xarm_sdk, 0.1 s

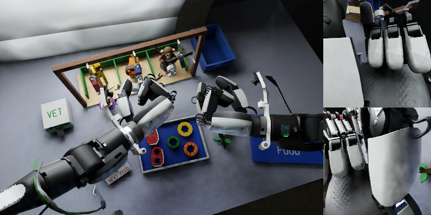R 459 -144 136, 92 11 -37, 12 -99 0, 26, tips 23 99 80, 27 50 86, 23 74 8, 41 72 -2, 58 70 -13. L 501 31 133, 82 7 -57, 8 -100 -1, 31, tips 35 -99 69, 36 -47 77, 15 -76 6, 30 -74 -6, 46 -72 -18. Camera 225 27 636, 36 -7 -93, -20 -98 0
right.set_servo_cartesian([459.0, -143.8, 136.0, 179.6, -68.4, 7.0])
right.set_gripper_position(227)
right.move_thumb(23.2, 98.5, 79.5)
right.move_index(26.6, 50.1, 86.4)
right.move_middle(23.2, 74.4, 8.0)
right.move_ring(40.5, 72.0, -2.3)
right.move_little(57.7, 69.6, -13.1)
left.set_servo_cartesian([501.3, 31.3, 133.0, -179.3, -55.0, 4.2])
left.set_gripper_position(267)
left.move_thumb(34.8, -99.5, 69.3)
left.move_index(36.3, -47.1, 77.3)
left.move_middle(14.9, -75.9, 5.7)
left.move_ring(30.1, -74.2, -5.6)
left.move_little(45.6, -72.4, -17.9)

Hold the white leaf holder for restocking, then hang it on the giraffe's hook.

right.set_servo_cartesian([458.9, -143.7, 136.0, 179.5, -68.4, 7.1])
right.set_gripper_position(197)
right.move_thumb(23.1, 99.1, 79.6)
left.set_servo_cartesian([506.8, 29.4, 130.9, -179.3, -55.2, 4.0])
left.set_gripper_position(236)
left.move_thumb(34.8, -99.8, 69.4)
left.move_index(36.3, -46.8, 77.4)
